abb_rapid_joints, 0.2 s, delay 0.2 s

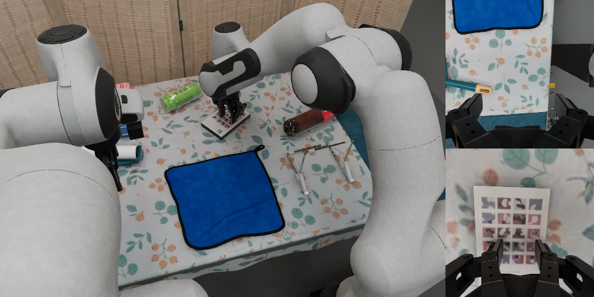R joints 9 40 5 -97 -5 136 29, 652 -97 39, -2 -1 -100, -84 -54 2, 40. L joints -1 -41 0 -153 0 111 45, 325 244 299, -3 -1 -100, -100 2 3, 85. Camera -182 154 954, 60 -17 -78, -27 -96 0
T_ROB_R: MoveAbsJ [8.8,40.3,5.2,-97.1,-5.1,136.3,28.9], vmax, fine, tool0;
T_ROB_R: g_MoveTo 40.0;
T_ROB_L: MoveAbsJ [-1.0,-40.6,0.2,-153.3,-0.5,111.3,45.4], vmax, fine, tool0;
T_ROB_L: g_MoveTo 85.0;

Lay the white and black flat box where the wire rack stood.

T_ROB_R: MoveAbsJ [9.3,43.5,4.8,-95.4,-5.6,138.6,29.5], vmax, fine, tool0;
T_ROB_R: g_MoveTo 40.5;
